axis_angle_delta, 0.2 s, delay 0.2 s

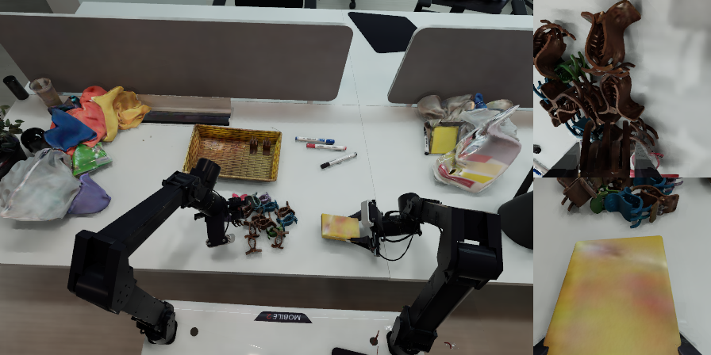R 289 -184 45, 7 89 -45, 100 -8 0, 61. L 282 136 90, 9 -51 -86, -2 86 -51, 26. Camera -113 45 896, 56 2 -83, 5 -100 1

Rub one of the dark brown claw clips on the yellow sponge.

right position: -0.2 0.3 0.6; rotation: 0.90 0.40 -0.15 2.2; gripper: 2.1
left position: 0.0 -1.1 1.0; rotation: -0.39 0.62 0.68 8.0; gripper: 2.1
